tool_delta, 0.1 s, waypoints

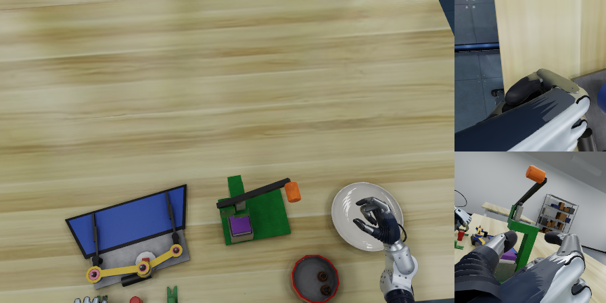R 271 809 231, -95 -27 13, 21 -32 92, 28, tips 12 74 136, 13 115 135, -1 78 86, -15 79 84, -29 84 78. L -345 1009 37, -17 98 6, -1 -6 100, 21, tips -5 82 132, -8 117 132, 4 82 83, 18 84 81, 32 88 73. Camera 1030, -2 90 43, 100 2 0

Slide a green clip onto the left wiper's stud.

R500500500499500500502t500501500i500500500 L513499467500500500479i500500500
